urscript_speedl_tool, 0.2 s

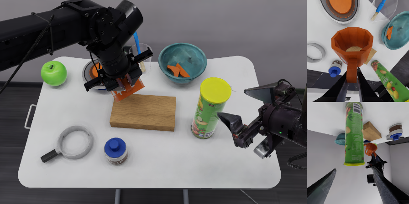R 173 487 299, -55 51 66, -77 0 -64, 87. L -73 542 388, 15 98 13, 87 -19 45, 15. Camera 708, -1 85 53, 100 1 0

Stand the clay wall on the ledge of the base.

speedl(in_tool([0.000, 0.000, 0.000, 0.00, 0.00, 0.00]), a=5) # right
rq_move(0) # right
speedl(in_tool([0.022, -0.020, 0.018, -0.13, 0.47, 0.46]), a=5) # left
rq_move(255) # left
